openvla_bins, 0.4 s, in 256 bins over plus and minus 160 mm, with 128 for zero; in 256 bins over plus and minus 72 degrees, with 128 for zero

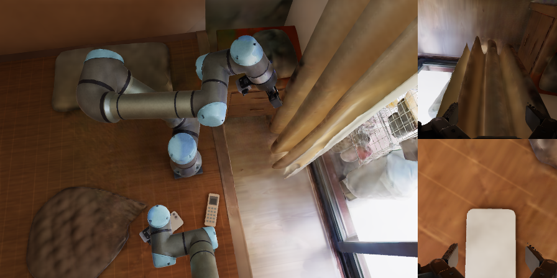R -203 397 1198, -11 43 89, -63 -72 27, 88. L 238 -164 974, 47 22 85, -22 -91 36, 88. Camera 1284, 0 -36 -93

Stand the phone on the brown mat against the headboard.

127 131 135 128 128 128 255 128 128 128 128 128 128 255
